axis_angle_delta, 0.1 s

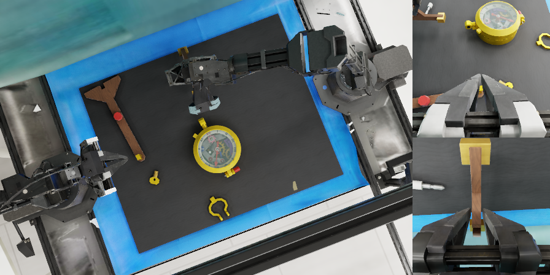R 196 -14 88, 25 3 -97, 3 100 3, 12. L 2 245 201, 0 -81 -58, -100 -1 1, 0. Camera -108 43 1361, 7 -2 -100, -35 -94 0

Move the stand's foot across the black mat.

right position: -7.3 0.4 2.6; rotation: 0.13 0.28 -0.95 13.1; gripper: 0.0
left rotation: -0.99 -0.12 0.04 0.1
